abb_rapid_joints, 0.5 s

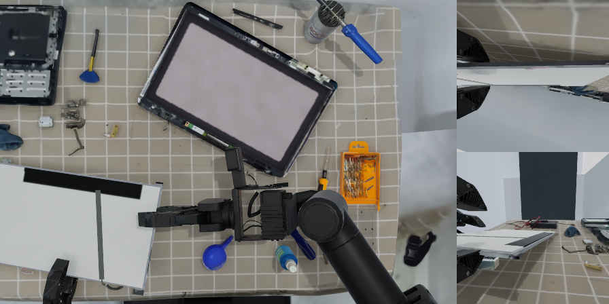R joints 7 -22 29 -99 -82 59 11, 176 115 87, -6 97 -23, 2 -23 -97, 51. L joints 62 22 -1 -87 107 14 -60, 71 291 41, 97 -17 -17, 20 16 97, 34. Camera 296 4 870, 1 -6 -100, 0 -100 6
T_ROB_R: MoveAbsJ [6.8,-21.9,29.1,-99.2,-82.2,59.1,11.5], vmax, fine, tool0;
T_ROB_R: g_MoveTo 51.0;
T_ROB_L: MoveAbsJ [61.9,21.9,-1.0,-86.6,106.5,13.6,-60.3], vmax, fine, tool0;
T_ROB_L: g_MoveTo 34.4;

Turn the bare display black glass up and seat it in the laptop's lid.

T_ROB_R: MoveAbsJ [6.6,-22.1,29.4,-99.0,-82.4,58.8,11.5], vmax, fine, tool0;
T_ROB_R: g_MoveTo 50.1;
T_ROB_L: MoveAbsJ [62.4,22.2,-0.5,-88.2,106.6,13.2,-59.3], vmax, fine, tool0;
T_ROB_L: g_MoveTo 7.5;
